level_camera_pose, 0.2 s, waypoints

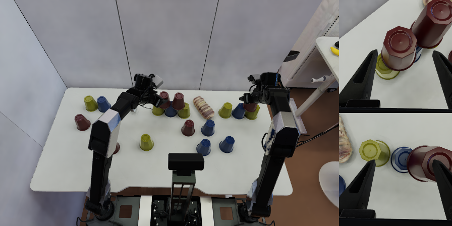R 401 793 619, -10 80 60, 99 0 17, 72. L -26 795 621, 54 63 56, 72 0 -69, 71. Camera 962, 2 83 55, 100 -2 0
R600698405490580560599500517072 L493699405554563556572500431071

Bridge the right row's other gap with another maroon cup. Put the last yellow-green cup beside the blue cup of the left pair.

R576702396485576564597499523072 L484704392548567556577499436072
